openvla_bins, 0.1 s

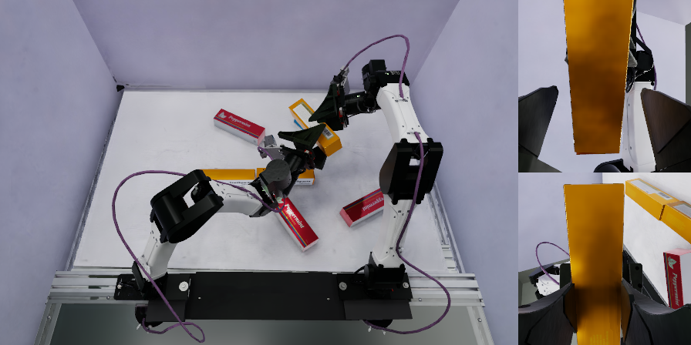R 155 -143 887, -93 13 34, 36 47 81, 37. L 171 -97 853, 50 -82 27, -35 -48 -81, 85. Camera 960, -1 -49 -87

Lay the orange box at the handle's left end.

128 128 128 128 128 128 85 128 128 128 128 128 128 202
